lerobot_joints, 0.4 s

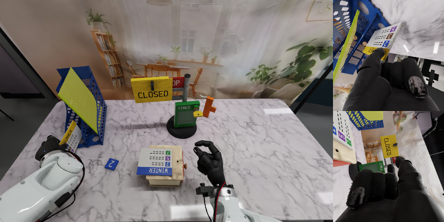R joints -88 -36 22 -118 24 -34 -66, 350 -119 242, 59 46 66, -80 28 52, 22, tips 19 -122 196, 20 -155 194, -3 -121 122, 12 -123 89, 27 -118 103. L joints 98 -37 -66 -103 -31 48 64, 440 462 124, 85 -1 -52, -1 100 -3, 5, tips -2 133 209, -14 145 195, -22 118 121, -8 119 114, 8 117 107. Camera 90 -12 704, 68 0 -73, 0 -100 0
{"right_j1.pos": -88.1, "right_j2.pos": -35.6, "right_j3.pos": 22.0, "right_j4.pos": -118.3, "right_j5.pos": 23.8, "right_j6.pos": -33.6, "right_j7.pos": -66.2, "right_grip.pos": 24, "right_thumb_x.pos": 19.5, "right_thumb_y.pos": -121.8, "right_thumb_z.pos": 195.9, "right_index_x.pos": 20.0, "right_index_y.pos": -154.5, "right_index_z.pos": 194.4, "right_middle_x.pos": -2.7, "right_middle_y.pos": -121.3, "right_middle_z.pos": 121.6, "right_ring_x.pos": 12.2, "right_ring_y.pos": -122.9, "right_ring_z.pos": 88.8, "right_little_x.pos": 27.4, "right_little_y.pos": -118.5, "right_little_z.pos": 103.0, "left_j1.pos": 97.9, "left_j2.pos": -36.8, "left_j3.pos": -66.0, "left_j4.pos": -103.0, "left_j5.pos": -31.5, "left_j6.pos": 48.4, "left_j7.pos": 64.4, "left_grip.pos": 5, "left_thumb_x.pos": -2.2, "left_thumb_y.pos": 132.9, "left_thumb_z.pos": 209.0, "left_index_x.pos": -13.8, "left_index_y.pos": 144.9, "left_index_z.pos": 194.6, "left_middle_x.pos": -22.1, "left_middle_y.pos": 118.2, "left_middle_z.pos": 120.7, "left_ring_x.pos": -7.9, "left_ring_y.pos": 118.6, "left_ring_z.pos": 113.9, "left_little_x.pos": 7.5, "left_little_y.pos": 116.6, "left_little_z.pos": 106.7}

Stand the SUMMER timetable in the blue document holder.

{"right_j1.pos": -88.1, "right_j2.pos": -35.6, "right_j3.pos": 22.0, "right_j4.pos": -118.3, "right_j5.pos": 23.8, "right_j6.pos": -33.6, "right_j7.pos": -66.2, "right_grip.pos": 28, "right_thumb_x.pos": 20.2, "right_thumb_y.pos": -122.5, "right_thumb_z.pos": 195.4, "right_index_x.pos": 20.3, "right_index_y.pos": -153.7, "right_index_z.pos": 193.8, "right_middle_x.pos": -2.7, "right_middle_y.pos": -121.3, "right_middle_z.pos": 121.6, "right_ring_x.pos": 12.2, "right_ring_y.pos": -122.9, "right_ring_z.pos": 88.8, "right_little_x.pos": 27.4, "right_little_y.pos": -118.5, "right_little_z.pos": 103.0, "left_j1.pos": 86.7, "left_j2.pos": -40.6, "left_j3.pos": -60.2, "left_j4.pos": -94.4, "left_j5.pos": -31.5, "left_j6.pos": 48.6, "left_j7.pos": 64.0, "left_grip.pos": 0, "left_thumb_x.pos": -2.2, "left_thumb_y.pos": 133.0, "left_thumb_z.pos": 209.0, "left_index_x.pos": -13.7, "left_index_y.pos": 144.7, "left_index_z.pos": 194.5, "left_middle_x.pos": -22.1, "left_middle_y.pos": 118.2, "left_middle_z.pos": 120.6, "left_ring_x.pos": -7.9, "left_ring_y.pos": 118.6, "left_ring_z.pos": 113.9, "left_little_x.pos": 7.6, "left_little_y.pos": 116.6, "left_little_z.pos": 106.7}
